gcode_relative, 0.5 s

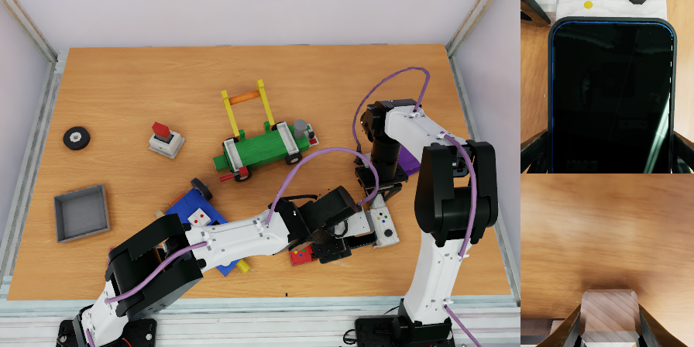R 298 -288 18, -41 -8 -91, 20 -98 -1, 32. L 209 -186 42, 12 -56 -82, -98 -20 0, 75. Camera 0 -3 863, 40 -1 -92, -1 -100 1

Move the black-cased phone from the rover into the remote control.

T1 G91 G1 X0.9 Y-1.8 Z0.0 A-0.5 B-0.2 C0.2 S17.2
T2 G91 G1 X-2.1 Y-2.1 Z-8.1 A7.1 B1.7 C-0.2 S61.4
